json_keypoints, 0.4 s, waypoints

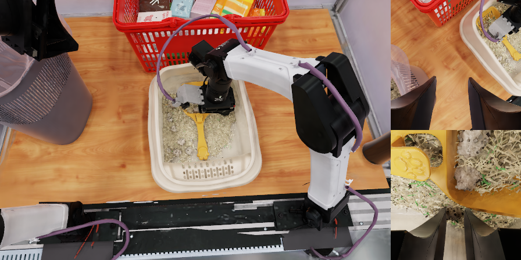R 313 -99 30, -3 7 -100, 100 6 -2, 18. L 294 219 380, 59 -50 -63, -64 -77 1, 42. Camera -34 5 717, 38 -2 -92, -5 -100 0
{"right": {"points": [316.5, -107.7, 149.8, 294.2, -100.4, 30.5, 332.6, -98.1, 29.7]}, "left": {"points": [222.7, 278.2, 455.9, 274.5, 194.9, 380.1, 313.7, 242.5, 379.7]}}

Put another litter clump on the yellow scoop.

{"right": {"points": [316.6, -107.6, 219.1, 304.5, -97.7, 99.7, 324.5, -96.3, 99.5]}, "left": {"points": [222.6, 278.2, 455.8, 274.3, 194.9, 380.0, 313.5, 242.5, 379.5]}}
